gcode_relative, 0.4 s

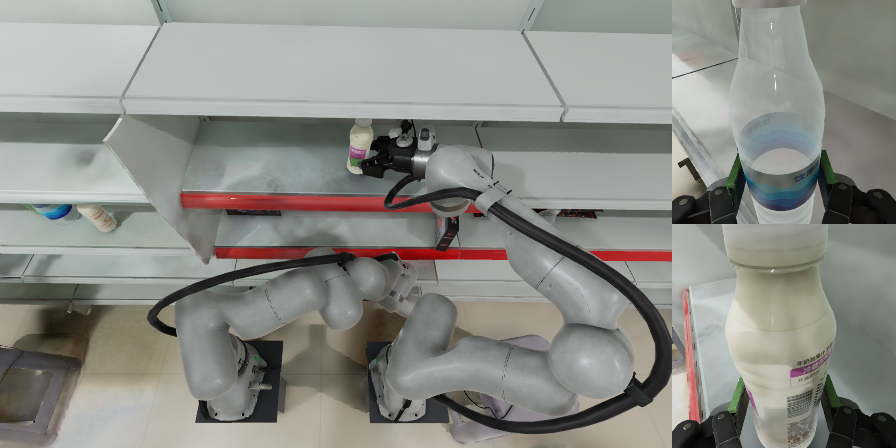R 473 -106 392, 39 87 -30, 91 -41 0, 60. L 417 -102 -212, 65 72 -26, 74 -67 0, 58. Camera -179 -33 1054, 53 -2 -84, 0 -100 2

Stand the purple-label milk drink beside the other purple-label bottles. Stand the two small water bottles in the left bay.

T1 G91 G1 X-0.6 Y-0.5 Z-0.4 A0.0 B0.0 C0.0 S20.8
T2 G91 G1 X-0.7 Y0.4 Z0.2 A0.0 B0.0 C0.0 S17.4
